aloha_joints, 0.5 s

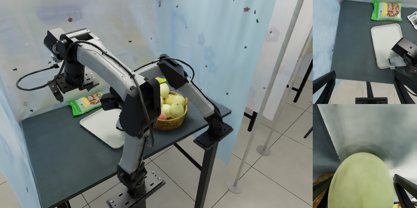R joints 45 132 104 -78 14 -58, 293 9 39, -2 -36 -93, 97 23 -11, 97. L joints 13 76 99 -84 6 11, 275 277 330, 50 0 -86, 2 -100 0, 98. Camera -384 459 719, 62 -53 -58, -65 -76 -1
[0.232, 1.332, 1.736, -1.458, 0.110, 0.187, 1.00, 0.788, 2.305, 1.819, -1.365, 0.241, -1.005, 0.99]

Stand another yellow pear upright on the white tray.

[0.232, 1.332, 1.735, -1.458, 0.110, 0.187, 0.94, 0.793, 2.300, 1.879, -1.452, 0.240, -0.999, 1.00]
